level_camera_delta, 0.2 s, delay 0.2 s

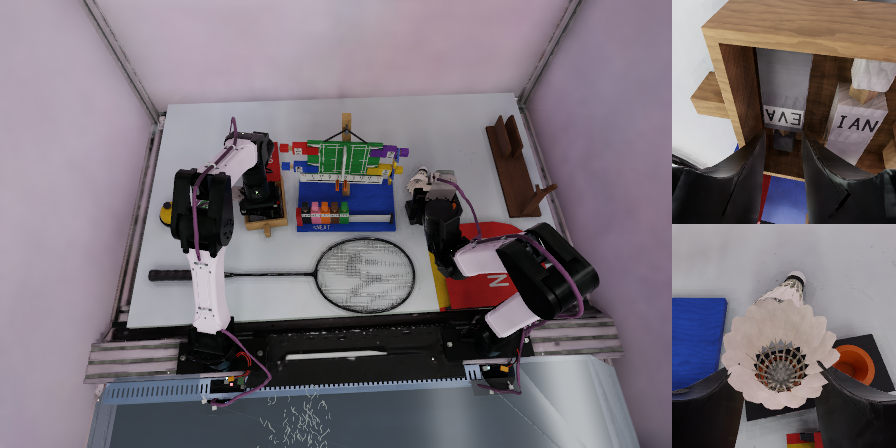R 214 897 551, -1 26 96, 100 2 0, 46. L -174 958 536, 1 98 -19, -15 18 97, 25. Camera 978, -1 88 47, 100 2 0

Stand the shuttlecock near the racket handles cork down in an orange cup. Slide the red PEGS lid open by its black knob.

R499514501503500502468 L500500500500500500501
